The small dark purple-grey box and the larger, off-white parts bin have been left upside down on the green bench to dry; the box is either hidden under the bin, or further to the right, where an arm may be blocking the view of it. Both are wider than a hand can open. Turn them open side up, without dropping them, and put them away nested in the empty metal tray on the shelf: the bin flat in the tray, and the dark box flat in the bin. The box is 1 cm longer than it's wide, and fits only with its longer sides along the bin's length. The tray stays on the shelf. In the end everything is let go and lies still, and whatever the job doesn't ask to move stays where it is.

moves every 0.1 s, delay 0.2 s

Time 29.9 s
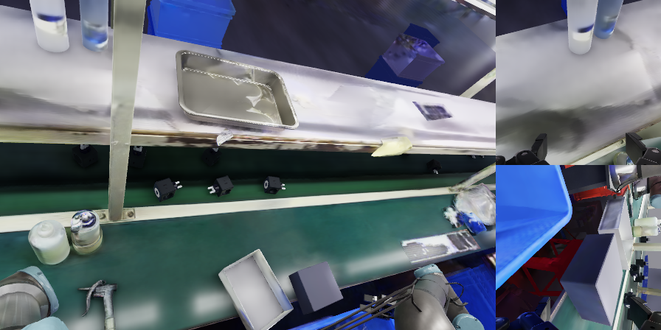C547 R693717307417548526454413515087 L412598353506588546600497492087

R476536509508500527500
R471533511508500527500
R467522511507501524500
R465514512506500520500
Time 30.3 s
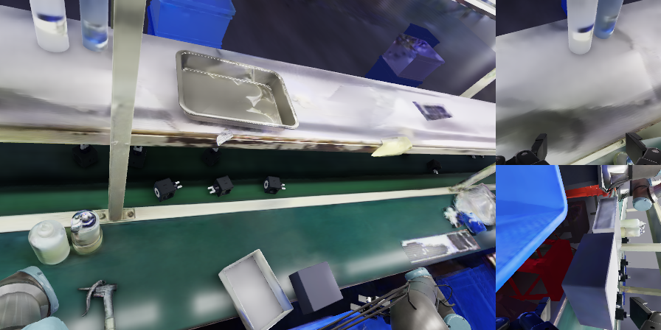C547 R690723308410533528468406510087 L412598353506588546600497492087

R465507512505500517500
R465502511504500514500
R468500510503500512500
R470499509502500510500
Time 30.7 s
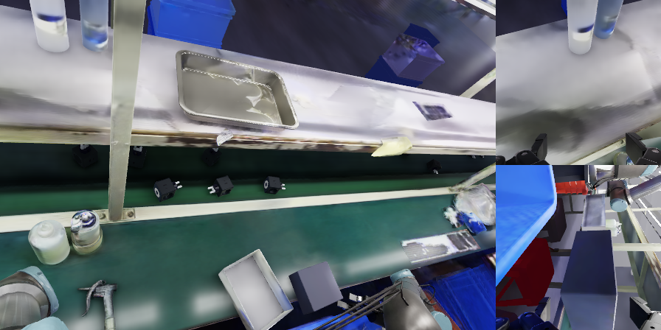C547 R681728312405514530487401504087 L412598353506588546600497492087

R478498506502500509460
R485497504502500508460
R491498502501500506460
R495499501501500504490
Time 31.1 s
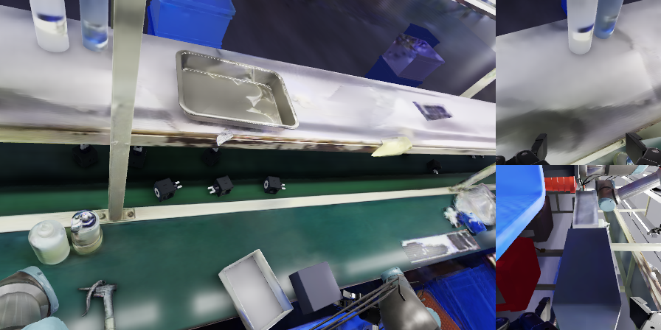C547 R675727314405506530494400502087 L412598353506588546600497492087

R498499501500500502460
R499499501500500501460
R500499501500500501460
R500500501500500500460
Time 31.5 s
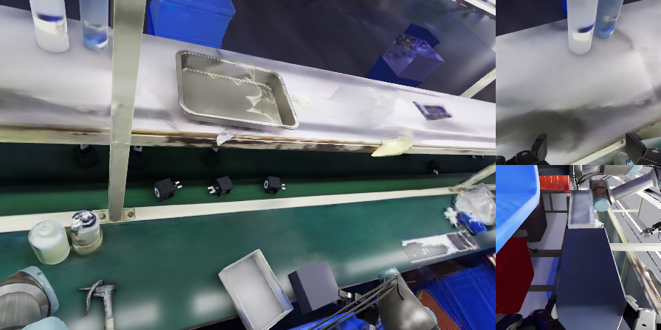C547 R674727314405502530498400501072 L412598353506588546600497492087

hold
hold
hold
R500493500
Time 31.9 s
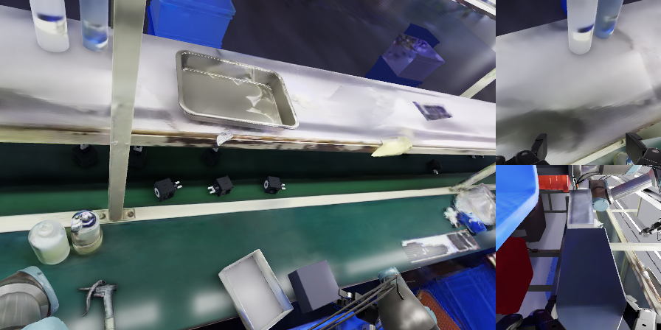C547 R674727314405502530498400501072 L412598353506588546600497492087

R500486500500500501490
R498471506500500496490
R496457512501499492490
R491443529500499476490
R487434543499498463490
R484426551497497449490
R483420556496496439490
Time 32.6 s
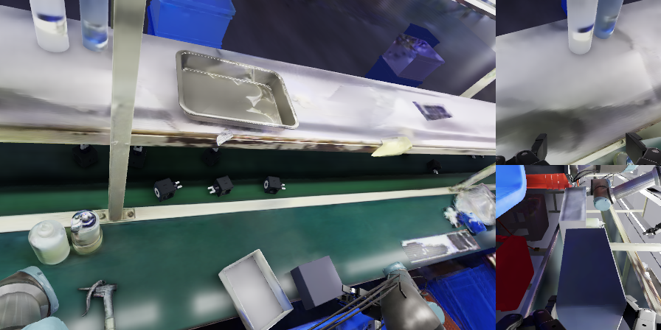C547 R672716318405513529487401501072 L412598353506588546600497492087

R485420552496493433490
R488422547496491429490
R492432538500484430490
R496441530503477431490
